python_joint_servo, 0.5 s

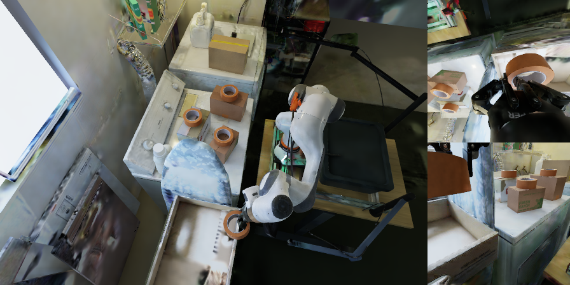R joints 95 10 -21 -98 -17 105 89, 231 563 245, 30 -10 -95, 19 98 -4, 21. Camera 277 834 1257, 13 -50 -85, -97 -24 -1
arm.servo_j([1.662, 0.167, -0.373, -1.708, -0.295, 1.827, 1.545])
arm.gripper.move(0.021)

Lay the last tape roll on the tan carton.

arm.servo_j([1.698, -0.499, -0.270, -2.321, -0.460, 1.803, 1.530])
arm.gripper.move(0.000)
